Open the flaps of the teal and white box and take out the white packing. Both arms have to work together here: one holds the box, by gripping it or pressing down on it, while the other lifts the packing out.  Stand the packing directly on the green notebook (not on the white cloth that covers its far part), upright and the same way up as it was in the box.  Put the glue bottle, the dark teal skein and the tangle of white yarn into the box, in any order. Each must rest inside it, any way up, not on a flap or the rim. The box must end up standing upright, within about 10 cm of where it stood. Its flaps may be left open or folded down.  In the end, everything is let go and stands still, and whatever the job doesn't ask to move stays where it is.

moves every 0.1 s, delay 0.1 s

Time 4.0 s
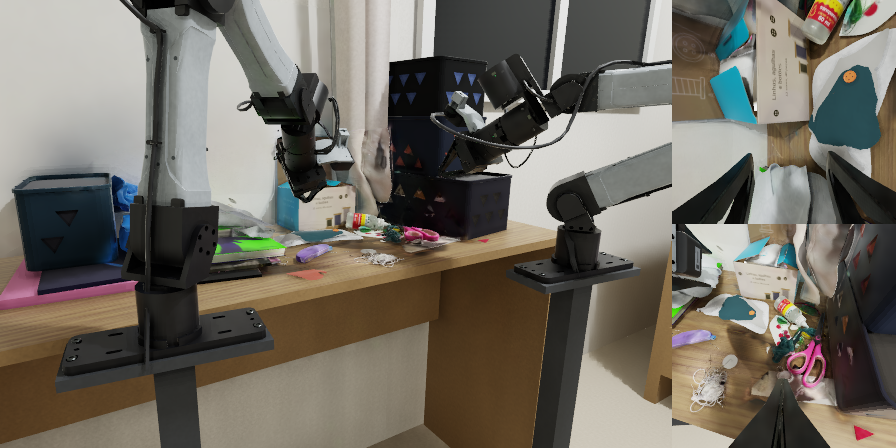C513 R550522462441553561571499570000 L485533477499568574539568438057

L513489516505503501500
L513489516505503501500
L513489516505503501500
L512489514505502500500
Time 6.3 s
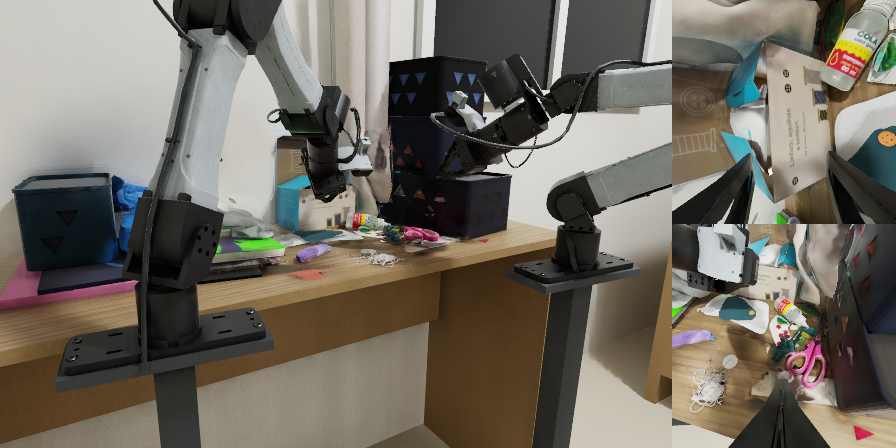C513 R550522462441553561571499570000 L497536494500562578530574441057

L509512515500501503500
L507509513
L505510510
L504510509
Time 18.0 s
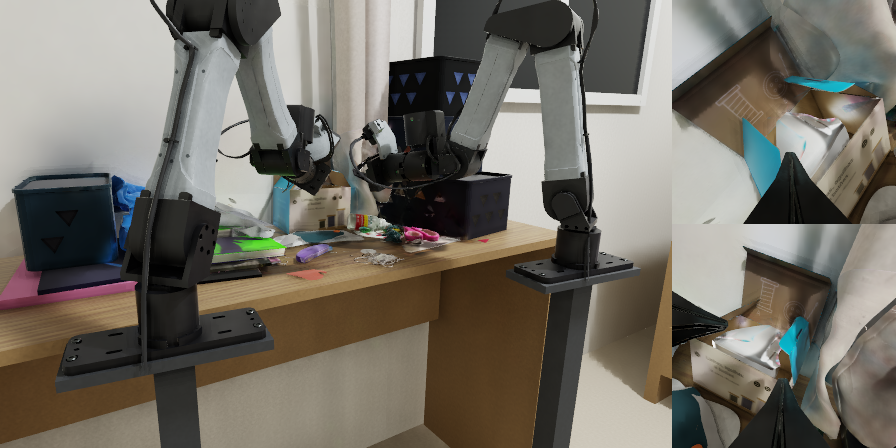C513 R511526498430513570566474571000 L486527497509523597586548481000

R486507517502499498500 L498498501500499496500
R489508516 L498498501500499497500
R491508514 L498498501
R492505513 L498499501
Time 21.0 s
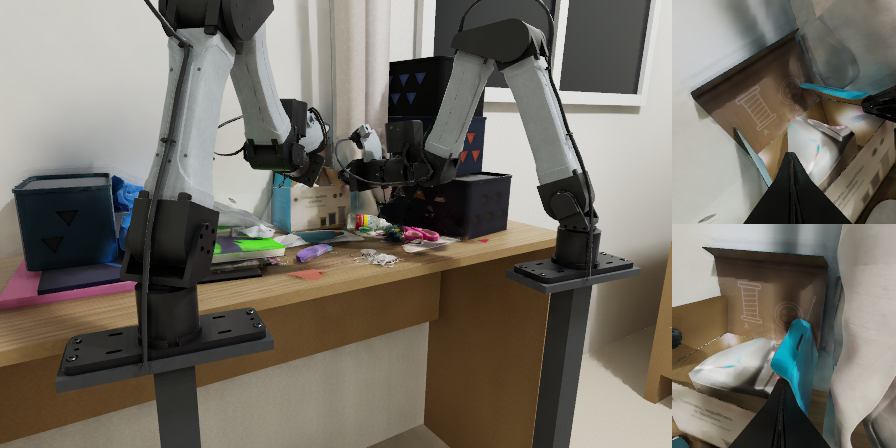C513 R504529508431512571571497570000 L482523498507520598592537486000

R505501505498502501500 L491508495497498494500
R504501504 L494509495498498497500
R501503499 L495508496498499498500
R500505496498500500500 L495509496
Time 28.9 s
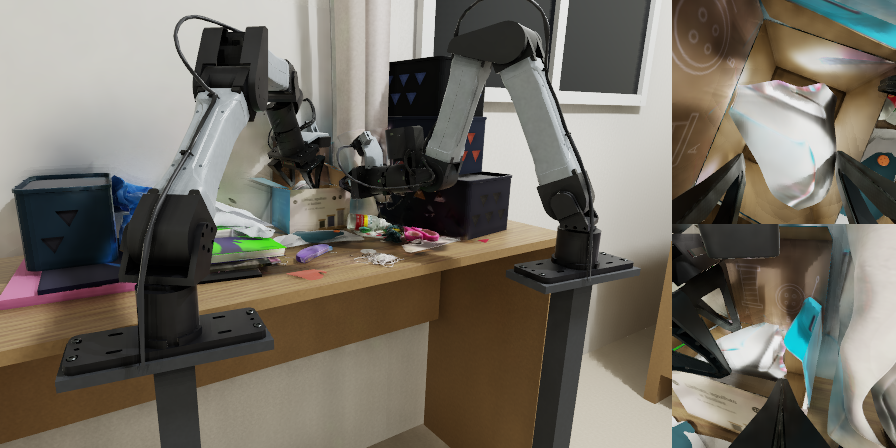C513 R504533506430515570571498571000 L484536506525589538578505438071

R501503500 L497509502
R501503500 L497508501
R501503500 L499506501
R501503500 L500506500
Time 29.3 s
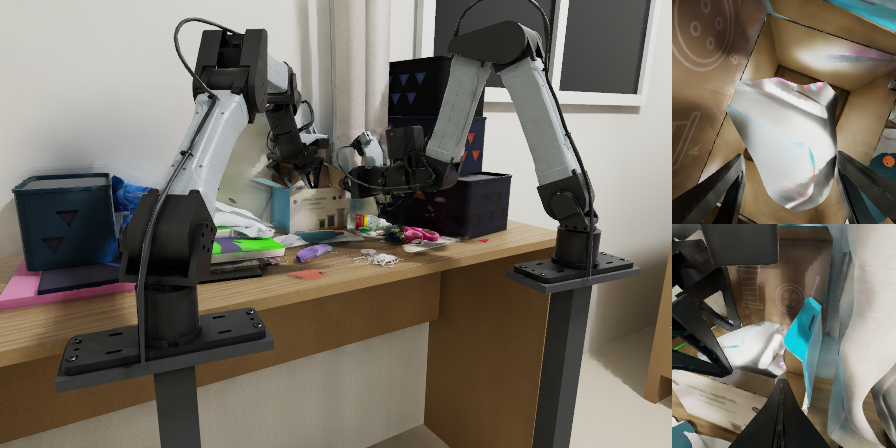C513 R504533506430515570571498571000 L483537507525589538578505438071

R500503500 L500505500
R500503500 L500505499
R501503500 L500505499
R501503500 L500505499
R501503500 L500505499
R501503500 L500505499
R501503500 L500505499
R501503500 L500504499
R501503500 L500504499
R501503500 L500504498
R501503500 L500504498498500501473
R501503500 L500504498498500501473
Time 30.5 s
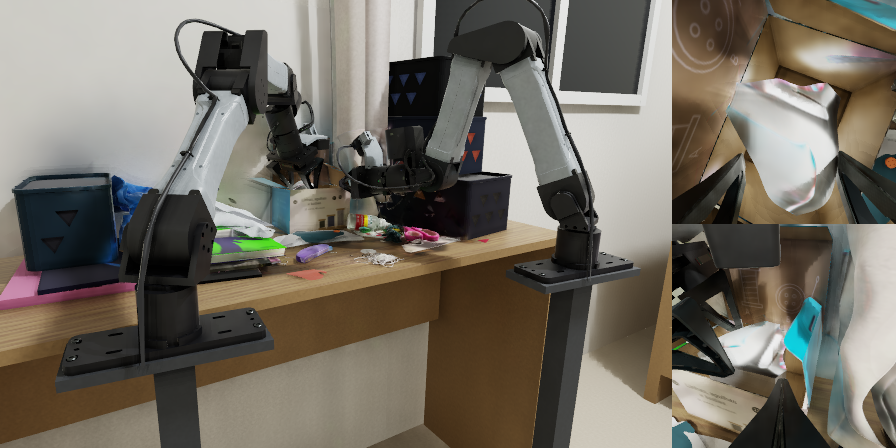C513 R504533506430515570571498571000 L483538507525589537578504437062

R501503500 L499501500499499501483
R501503500 L499501500499499501483
R501503500 L499501500500499501483
R501503500
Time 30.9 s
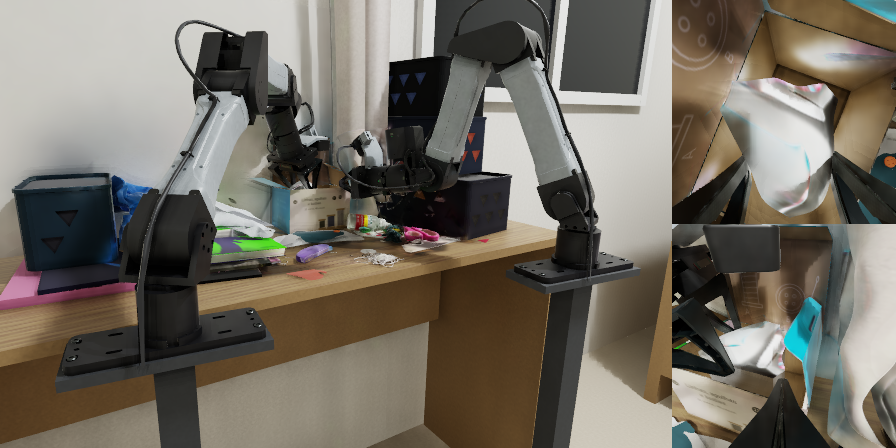C513 R504533506430515570571498571000 L483538507525589537578504437062

R501503500
R501503500
R501503500
R501503500 L501492499501501501490
R501503500 L503484498503503500490
R501503500 L504476498505504500490
R501503500 L505468497506505500490
R501503500 L506459496507506499490
R501503500 L508450495509508499490
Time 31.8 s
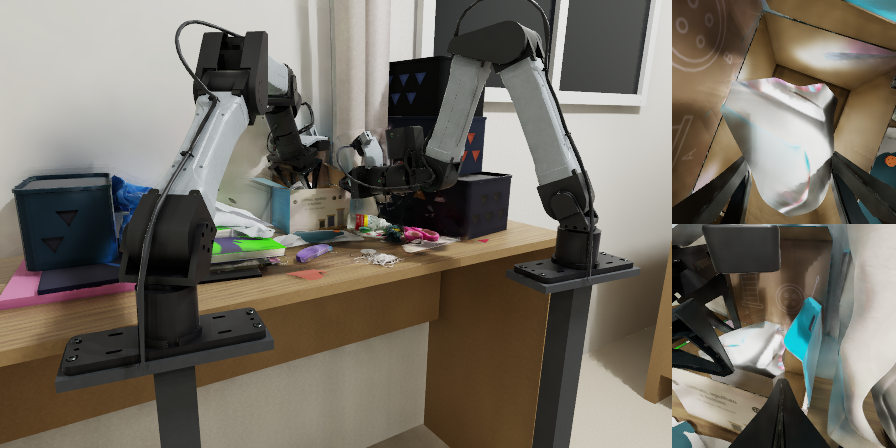C513 R504533506430515570571498571000 L483538507525590537577505436062

R501503500 L510439494512509499490
R501503500 L513429494514510498490
R501503500 L516420493516511497490
R501503500 L516428494515510496490
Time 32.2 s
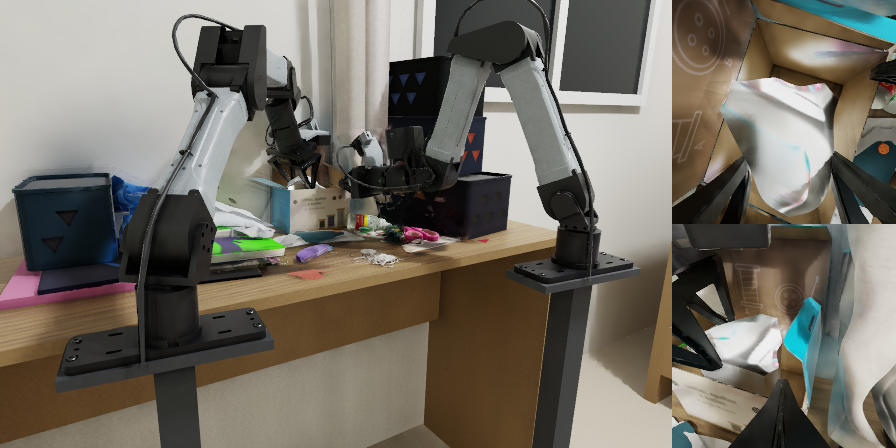C513 R504533506430515570571498571000 L483532505525589537573508432062

R501503500 L518426494516511495490
R501503500 L519424490516512495490
R501503500 L518432491514511495490
R501503500 L519427488515512495490
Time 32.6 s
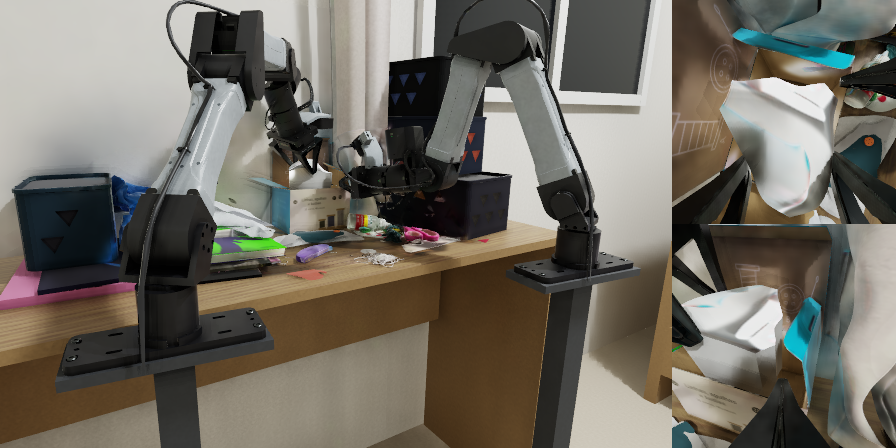C513 R504533506430515570571498571000 L484523503528587541569512428062

R501503500 L520424482516512496490
R501503500 L518429485515510496490
R501503500 L519425479516511496490
R501503500 L517436480514509495490
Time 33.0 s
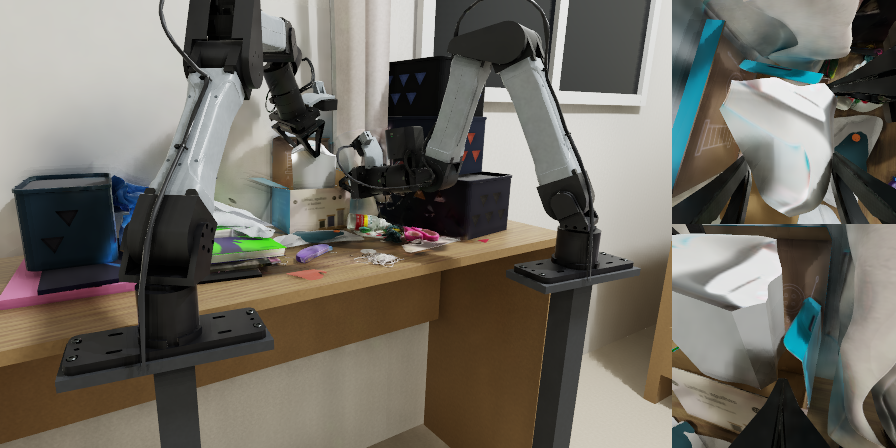C513 R504533506430515570571498571000 L487512501530584546564517425062

R501503500 L518448469509507496490
R501503500 L519455460506504496490
R501503500 L520458453504503496490
R501503500 L516459452504500496490
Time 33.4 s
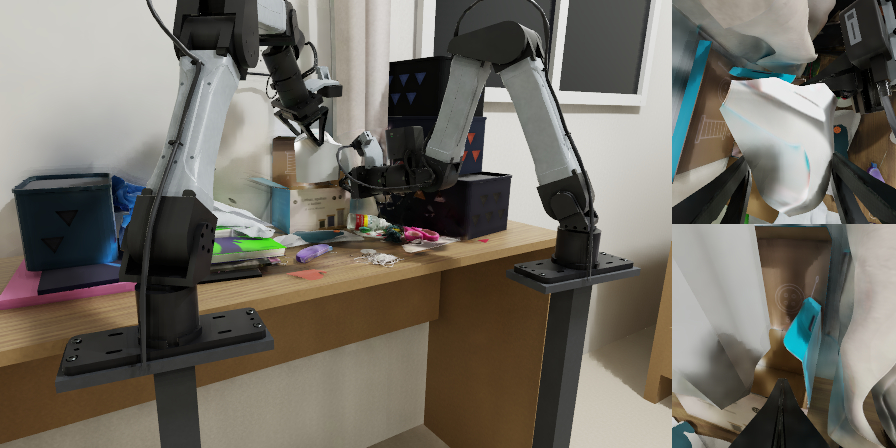C513 R504533506430515570571498571000 L490508490532585543561516422062

R501503500 L510462453504498496490
R501503500 L506467453503497497490
R501503500 L497472456503497497490
R501503500 L488476458503497497490
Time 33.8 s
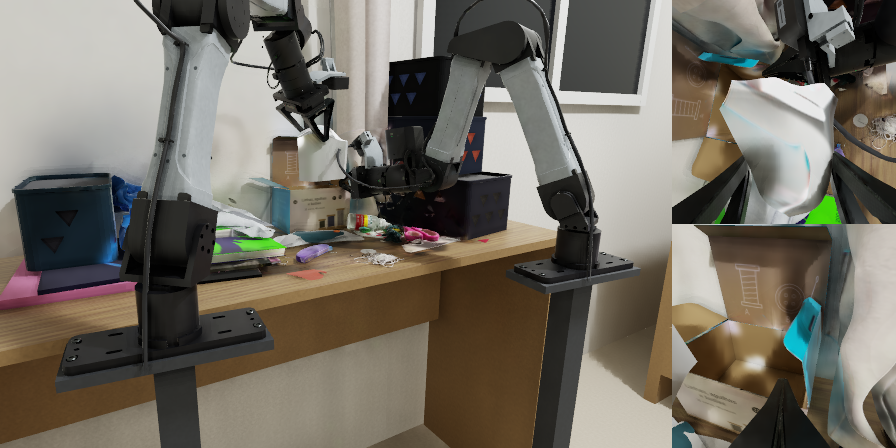C513 R504533506430515570571498571000 L491506475531587540563513423062

R501503500 L482479460503497497490
R501498500 L477480464504497497490
R500493500500500501500 L471481467504497496490
R500488500501500502500 L468483469504498496490
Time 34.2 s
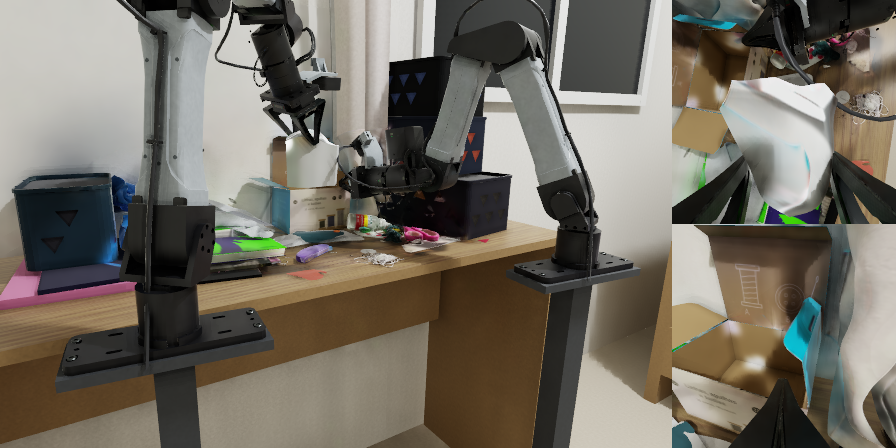C513 R504533506430515570571498571000 L484508463528589537566510426062

R500488500 L481481478505501496490
R500484500502500503500 L484483477505502496490
R500479500503500504500 L483486472503503496490
R501474500503500504500 L476488467503502496490
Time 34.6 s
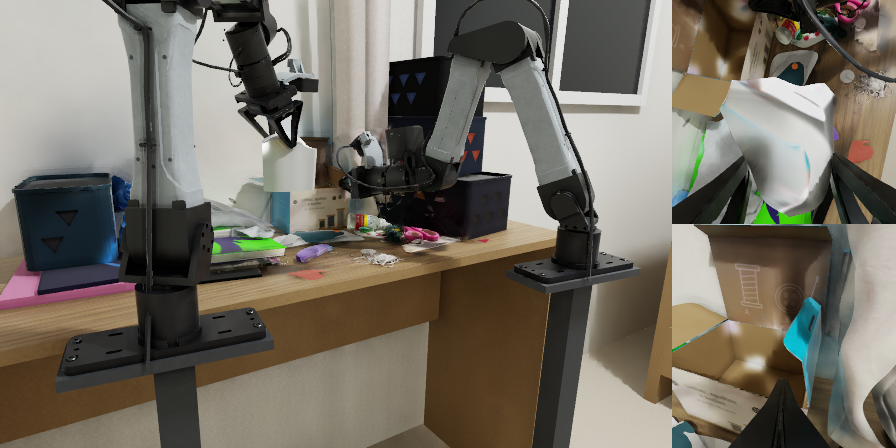C513 R504533506430515570571498571000 L474509456526590535569508428062

R501475500503500504500 L485483476505503496490
R500475500503500505500 L486484476505503496490
R500477500504500505500 L483487473504503496490
R500477500504500505500 L476491468503502497490
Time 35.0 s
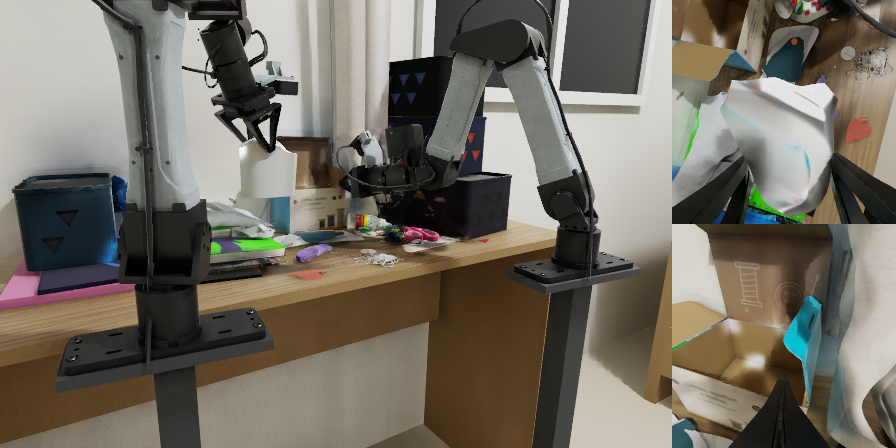C513 R504533506430517570570498571000 L465511448525591533570506429062

R500477500504500505500 L486487478505503497490
R500477500504500505500 L488490479505504497490
R500478500503500505500 L485495476504503497490
R500478500503500504500 L479499472503502497490
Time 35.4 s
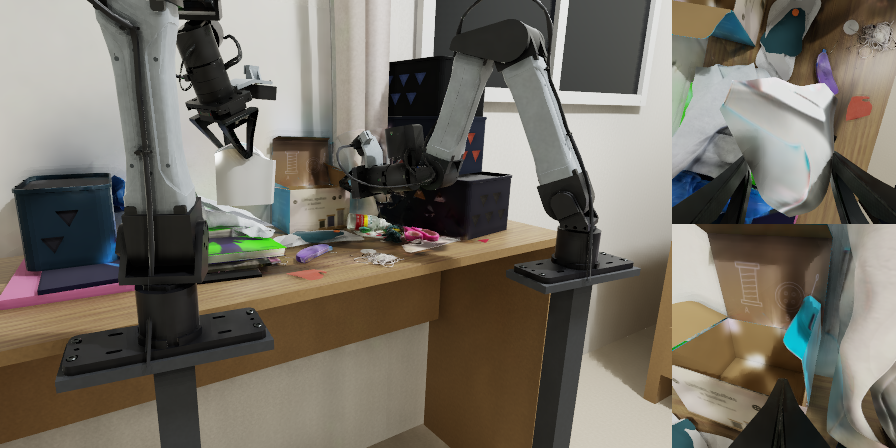C513 R504533506430516570570498571000 L457513441524592530572504431062

R499481501503500504500 L483504478507503498490
R499488501502500503500 L490507485510505498490
R499496501 L495507491512506498490
R499497501 L500498496511505498490
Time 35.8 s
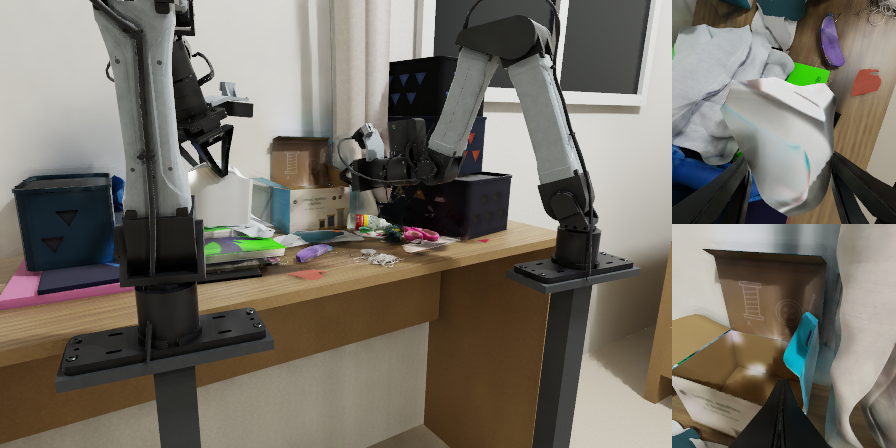C513 R504528506430513570571499571000 L450521435523592530573504431062

R499498501 L502496499511505498490
R500498501 L503495501511504498490
L502497501510503498490
L503495501509503498490
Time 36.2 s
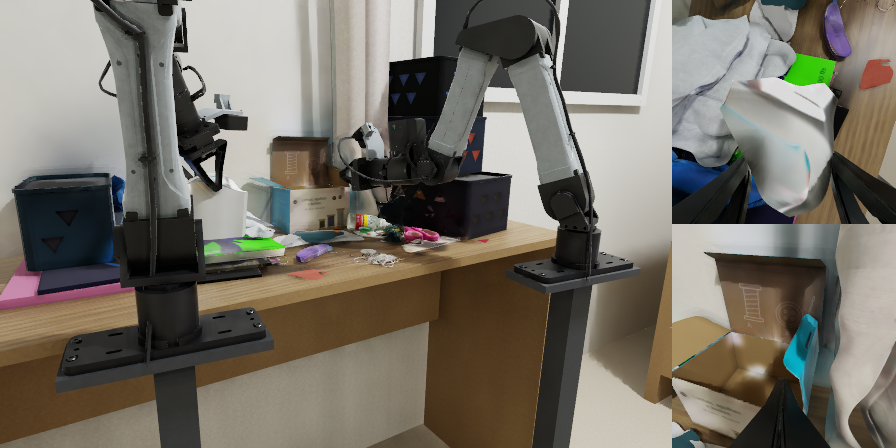C513 R504528506430512570571499571000 L448525434524592532571506430062

L503493502509503498490
L503492502510503498490
L503492502510503498490
L503492502510503498490
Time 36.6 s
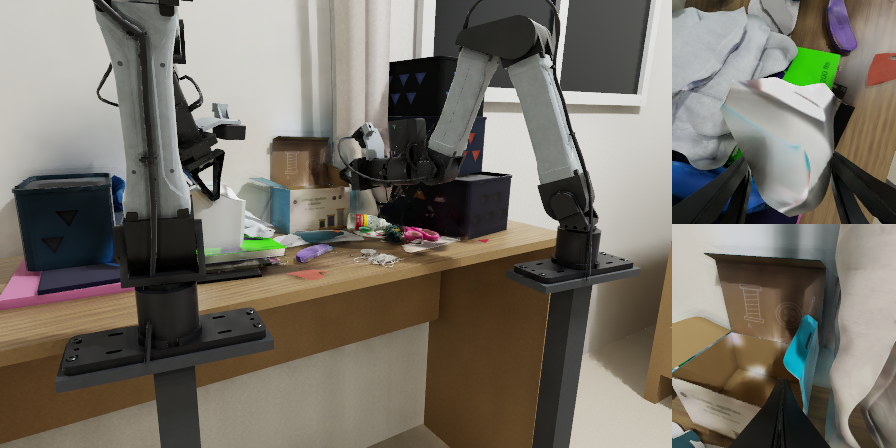C513 R504528506430512570571499571000 L447528433523592533571507430062

L504490503509502498490
L505487503509502498490
L505485503509502498490
L505484504509502498490
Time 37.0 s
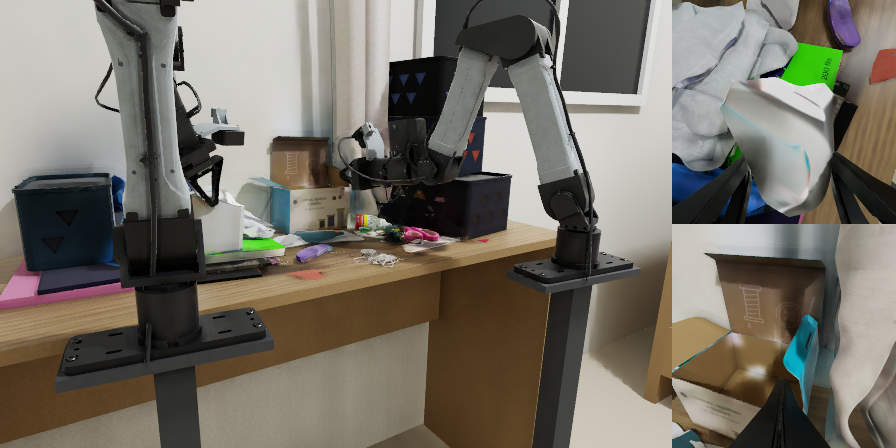C513 R504528506430512570571499571000 L447530433523591533571508430062

L505484504509502498490
L505484504509502498490
L505487503507502498490
L503493502504502498490
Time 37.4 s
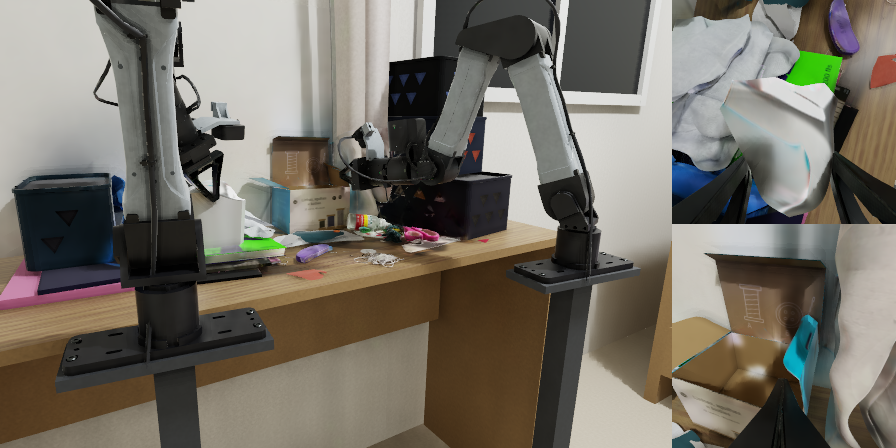C513 R504528506430512570571499571000 L448527434524589539570511430062

L502498501
hold
hold
hold
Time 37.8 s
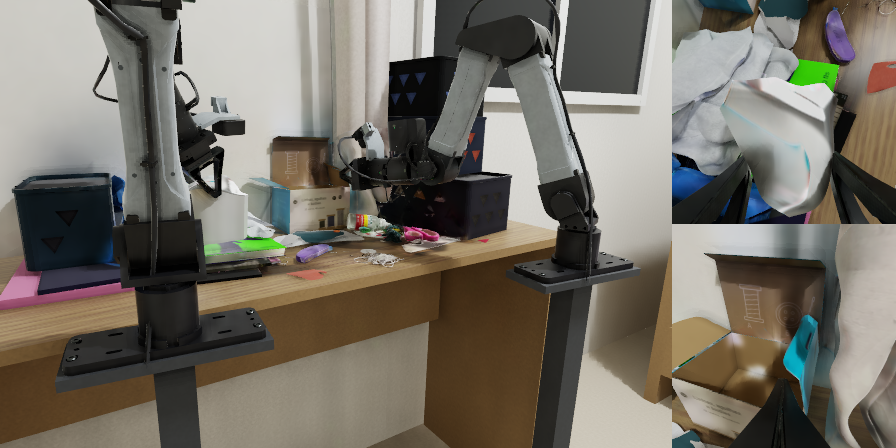C513 R504528506430512570571499571000 L448526434526588540570511429062

hold
L499509500496500499490
L499517500492500498490
L499523500490499497490
L499523499490499497490
L499515499493499498490
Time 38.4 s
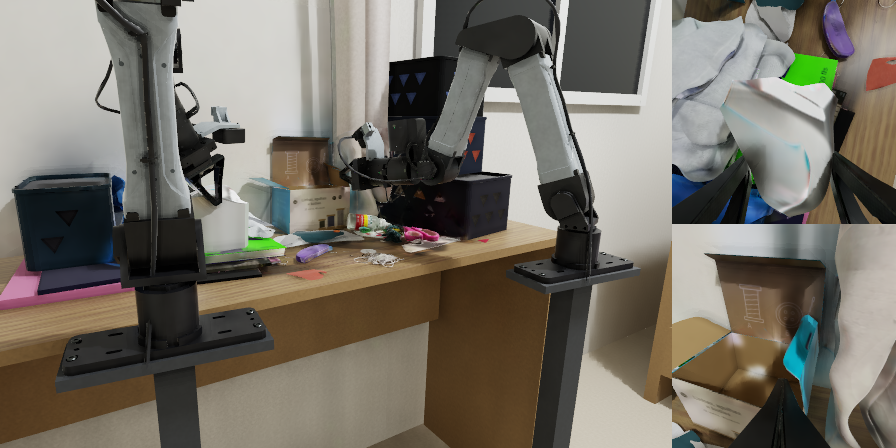C513 R504528506430512570571499571000 L448530434528590534570505428061

L499511499495499499490
R506499491500498492514 L499510498495499500521
R513498483500495485509 L498510497495499500521
R520495477502493480512 L498509497495499500515
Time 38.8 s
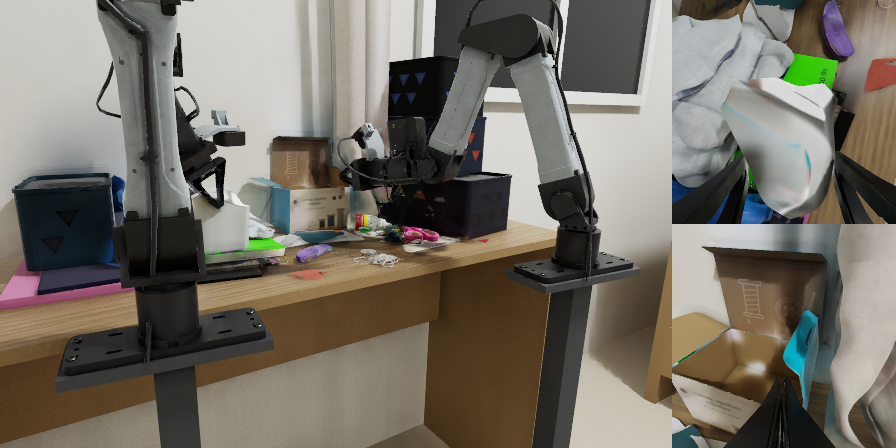C513 R506528505430519569570496571011 L449531434530589533570504428080

R522497474504491479505 L498507498496499500500
R520508477504490476510 L498491498502499503500
R518515480503490475507 L498475498509499505500
R515518484503489475508 L507464501514501506500
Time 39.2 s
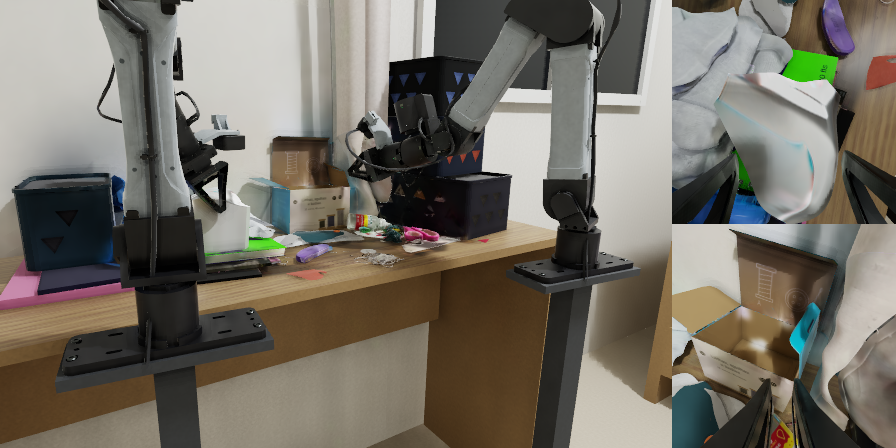C513 R512527498431534564561481577021 L448531434529590534570505428081

R513516489503489475505 L516461504515504506500
R510512494504490478506 L528472508510506504500
R506504499505491482500 L536479512507508503500
R505502501505492485500 L538481515506508502500
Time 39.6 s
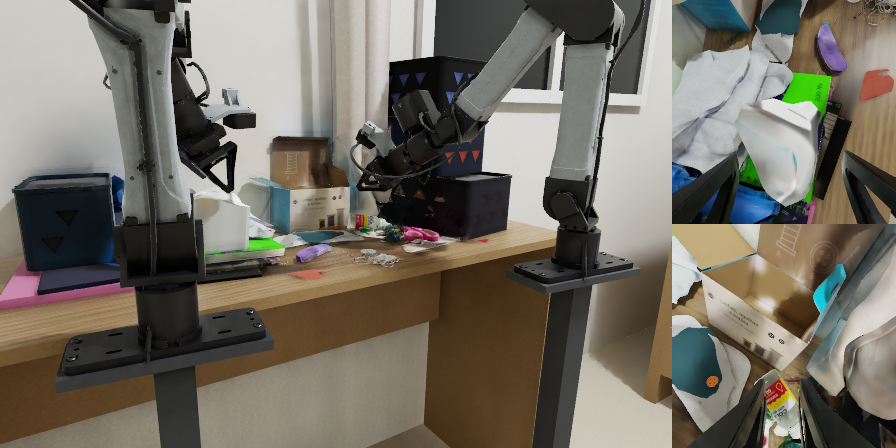C513 R516533494436552557547468582029 L456523435528586542563516424081

R505504501504492485505 L538478515507508502500
R506506501504492484505 L539475516508507501500
R506506501504492484500 L539474515508507500500
R506507502504492484505 L540475512507506500500
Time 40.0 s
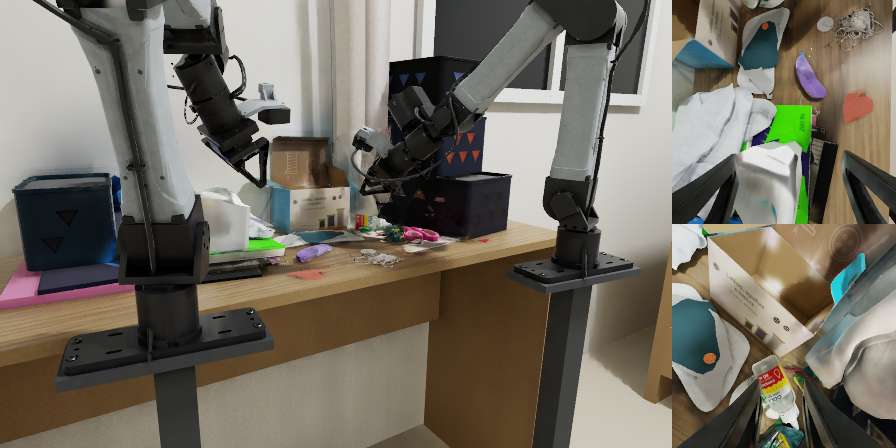C513 R517534493441561553535461585034 L470520437532585542553520418081

R507509503503493484505 L541476510507506499500
R507511503503494484500 L541476509507506499500
R508514503502494482505 L541484512504505499500
R510519504502494479505 L541491516501504500500
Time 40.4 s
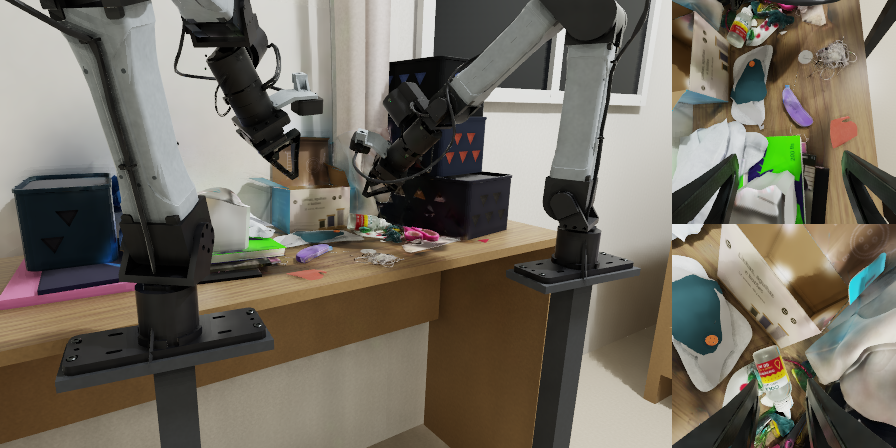C513 R518535492446568550523455586040 L483516438537583541544522413081

R509518504502494481500 L534496516
R509518503503494481500 L531503517498500501500
R509519502502493479500 L531506519497499501500
R509518502502494481500 L528506519498499501500
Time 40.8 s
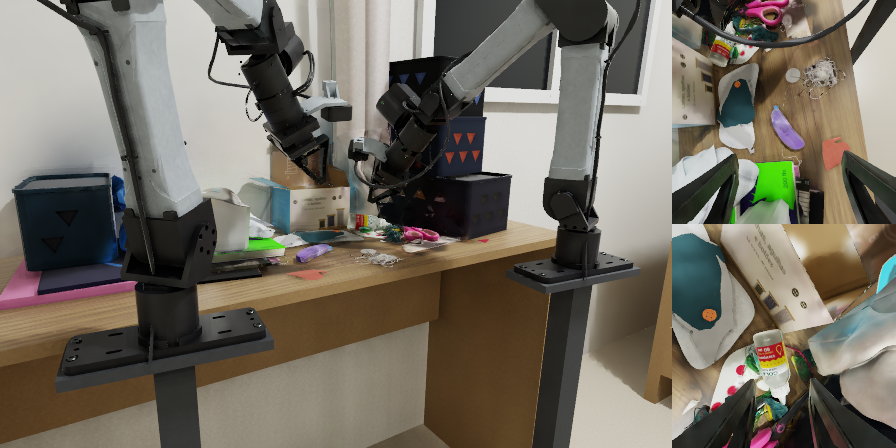C513 R521539493457577547511452587043 L494522442537587533540517410081

R508518503502493481509 L528509517497499502500
R507518501502493479509 L531510516498500502500
R506517501502493481500 L529508516499500501500
R500519504501494484500 L529511513498500502500
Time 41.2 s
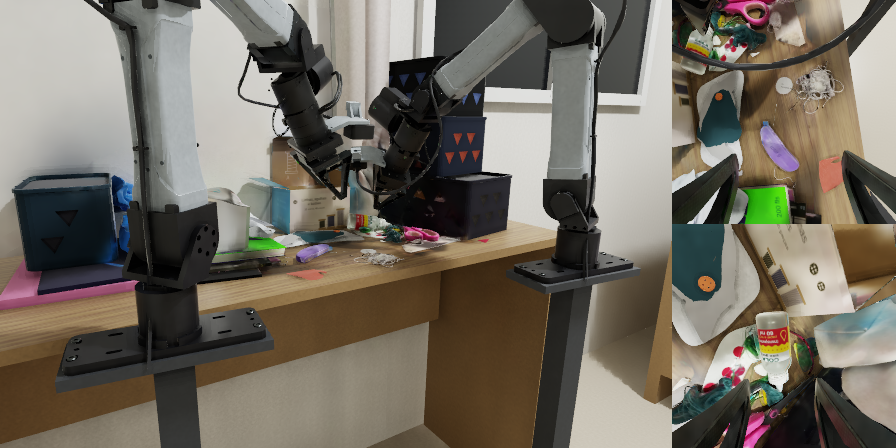C513 R523542494467583546498451587051 L502530444535590525538511408081

R496522508500495485500 L531512513498499502500
R495523507500496487500 L530510512499500502500
R498520503500497490500 L530514510499499502500
R502514499500497493500 L529513510500499502500
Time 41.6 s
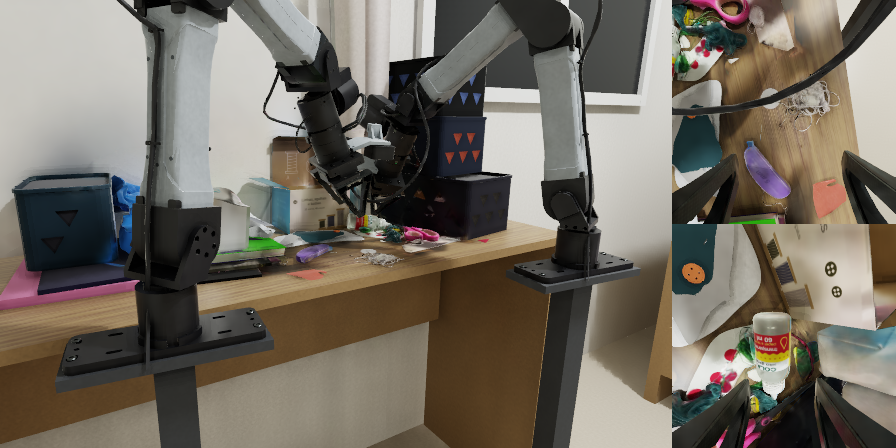C513 R521546496474585545491451587051 L510538445532593519536507407081

R502510498500498494500 L529512509500500502500
R502510498499498495500 L521505509
R502510498499498495500 L519502509502499501500
R502510497499498495500 L519500509
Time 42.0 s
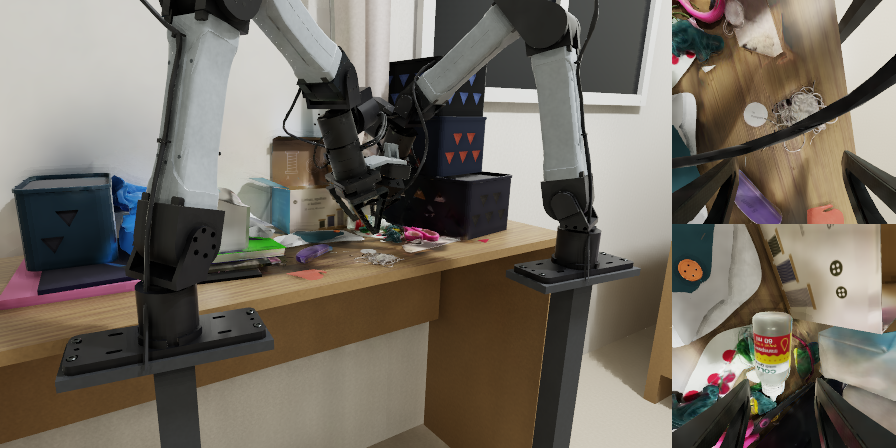C513 R521546497474585545490451587051 L515544445529595515536504407081

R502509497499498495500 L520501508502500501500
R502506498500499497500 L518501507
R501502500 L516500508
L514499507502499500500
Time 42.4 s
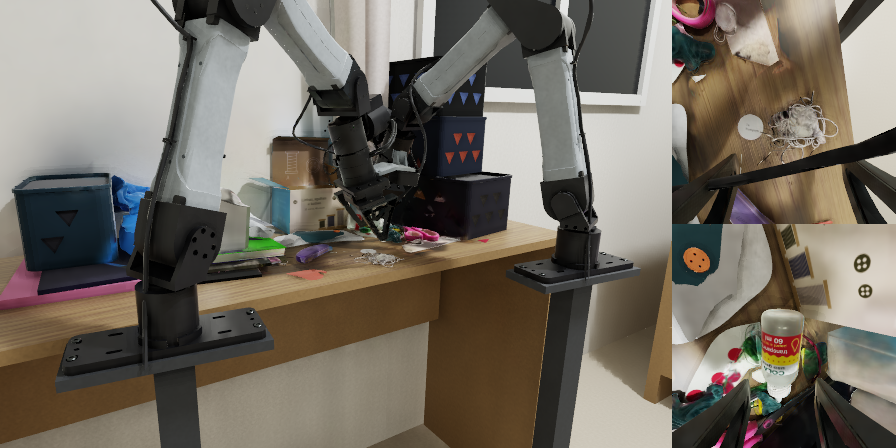C513 R521548496477587544487452587051 L519547445527595513535503406081

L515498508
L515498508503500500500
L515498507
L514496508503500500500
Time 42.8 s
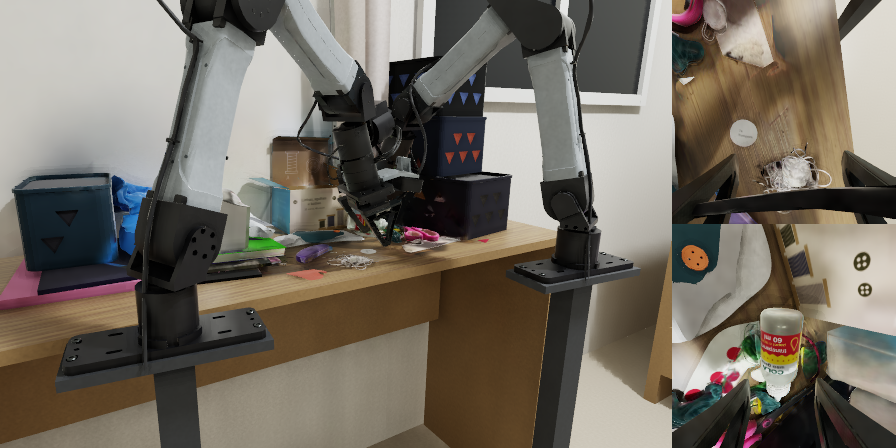C513 R522548496477587545487452587051 L520550445526596512535502406081

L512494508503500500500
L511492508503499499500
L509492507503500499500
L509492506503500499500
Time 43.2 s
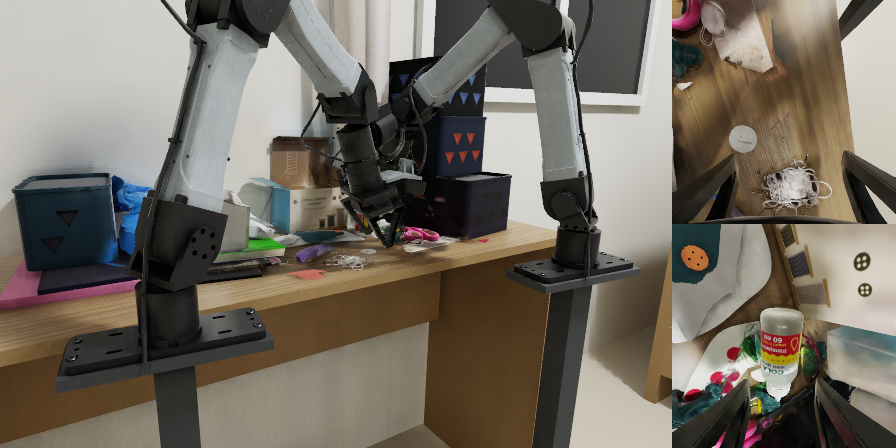C513 R522548496477587545487452587051 L521550445526596512535502406081

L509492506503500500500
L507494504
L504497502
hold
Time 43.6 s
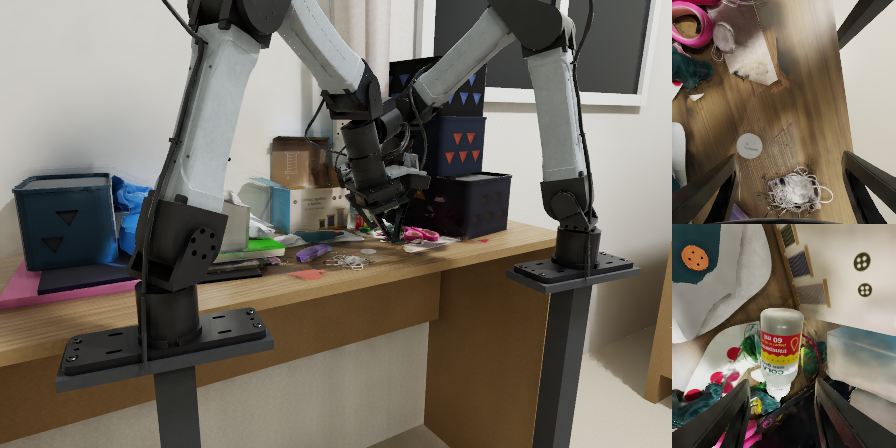C513 R522548496477587545487452587051 L523548447527595515535505406081

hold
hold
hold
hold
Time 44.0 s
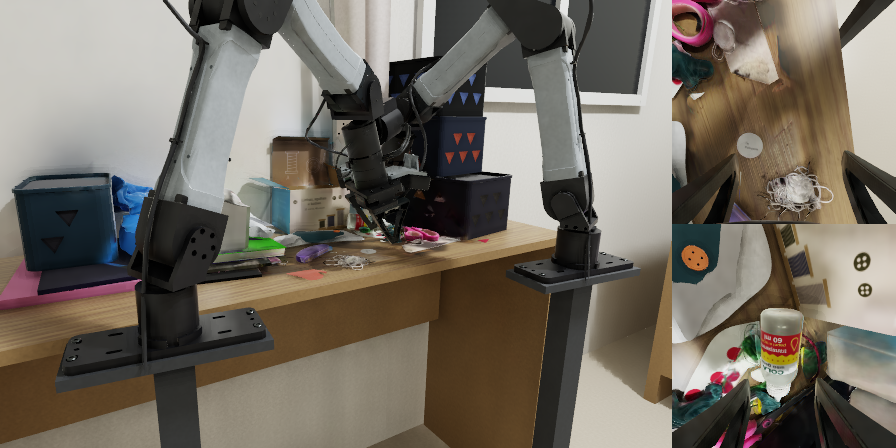C513 R522548496477586545487452587051 L523548447526595515535505406081

L489497498501500499500
L479495496502500499500
L473494494503500499500
L478492496504500498500
L481494498503501498500
L482499496
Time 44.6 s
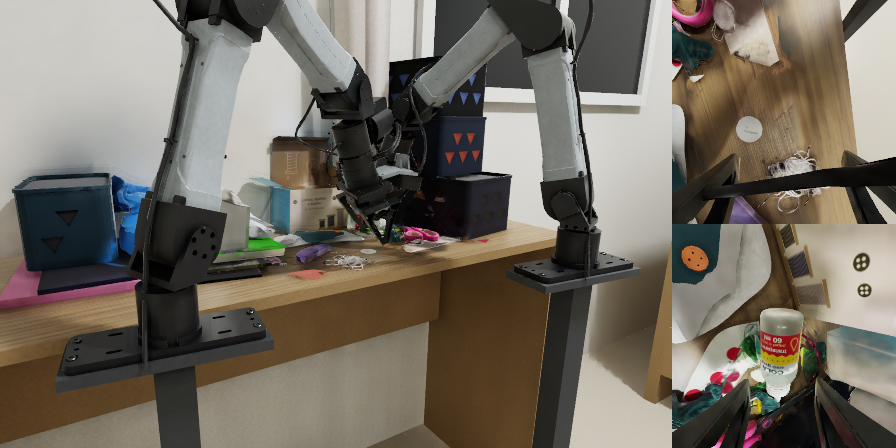C513 R521548496477586545487452587051 L518547445526595516536506407081

L481502494
L483501495
L486499495501501499500
L487499495
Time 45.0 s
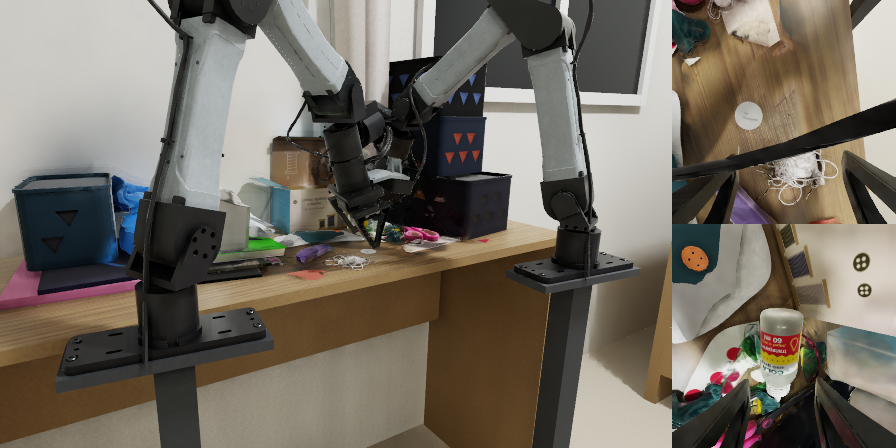C513 R521548496477586545487452587051 L514549444525596516536506407081

L487499495
L486499495
L489498497
L492497497
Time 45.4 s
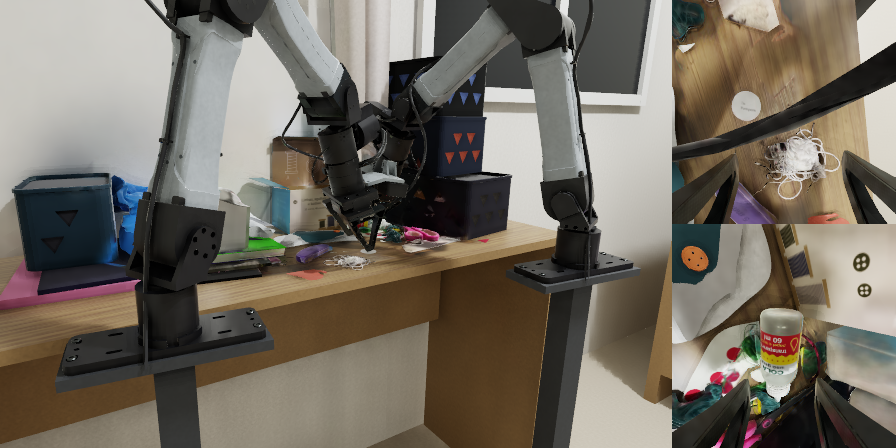C513 R521548496477586545487452587051 L512551443524596515536506407081

L494496497
L494496497
L494496498
L494496497
L496496498
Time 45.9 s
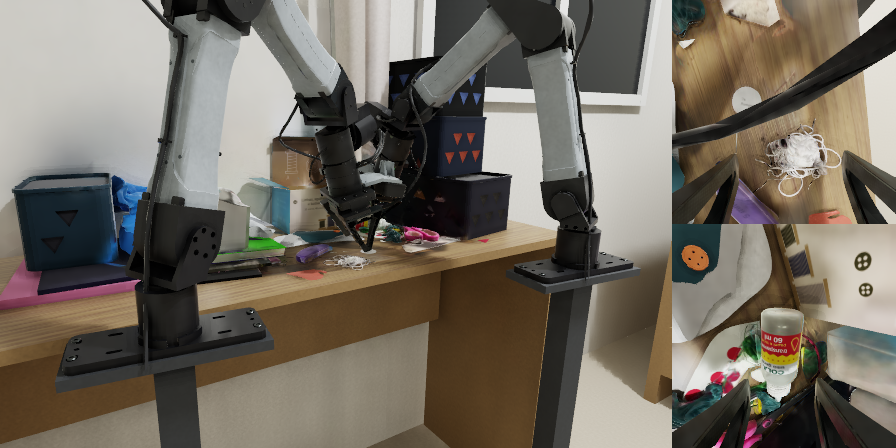C513 R522548496477587545487452587051 L511550443525596516536507407081

L499498498
hold
hold
hold
